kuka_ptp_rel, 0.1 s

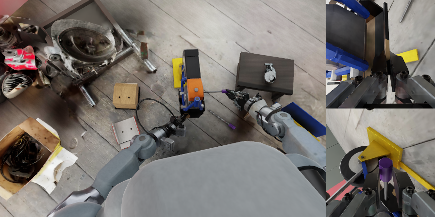R joints -91 43 22 82 141 -25 -3, 375 -351 139, 75 41 -52, -61 11 -79, 17. L joints 63 -65 26 -87 46 -1 10, 308 -130 120, 41 -75 -52, -69 11 -71, 4. Camera 102 32 1203, 24 -5 -97, -22 -98 0

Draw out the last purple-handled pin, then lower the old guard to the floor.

R: PTP_REL {A1 0.13, A2 -1.01, A3 -1.09, A4 -0.32, A5 0.89, A6 0.24, A7 -0.97}
R: GRIP(0.0)
L: GRIP(0.0)
